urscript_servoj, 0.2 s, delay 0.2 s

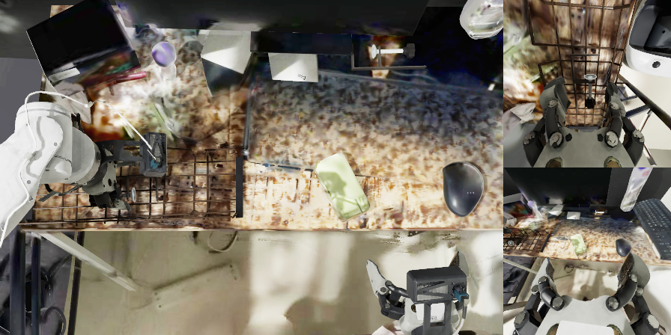R joints -129 -68 93 -135 -73 4 14, 345 -234 198, 94 16 -30, 16 -99 -2, 120. L joints 40 -53 -34 -70 52 -55 -52, 458 234 49, 4 -27 -96, -99 -16 0, 67. Camera 187 -12 1055, 30 2 -95, 7 -100 0
servoj([-2.2565, -1.1905, 1.6172, -2.3633, -1.2790, 0.0708, 0.2488]) # right
rq_move(0) # right
servoj([0.6908, -0.9297, -0.6018, -1.2217, 0.9096, -0.9600, -0.9136]) # left
rq_move(113) # left

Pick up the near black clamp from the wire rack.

servoj([0.6558, -0.9456, -0.5138, -1.1623, 0.9565, -0.9343, -0.8223]) # left
rq_move(114) # left
